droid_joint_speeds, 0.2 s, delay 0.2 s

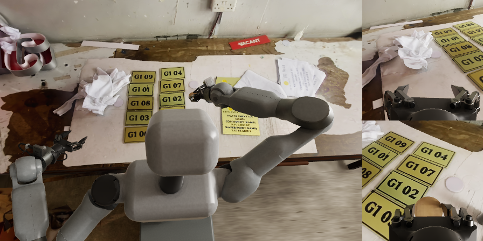R joints 82 43 -122 118 128 -22 14, 525 -133 103, 52 33 -79, 54 -84 0, 57. L joints 134 -49 -113 -123 -52 34 48, 301 451 134, 77 -30 -56, -38 -92 -3, 89. Camera -139 -24 1092, 46 -3 -89, -5 -100 1

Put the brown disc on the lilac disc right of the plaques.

[-0.72, 0.57, 0.12, -0.81, 0.59, 0.43, 0.28, 0.50, 0.00, 0.00, 0.00, 0.00, 0.00, 0.00, 0.00, 0.00]
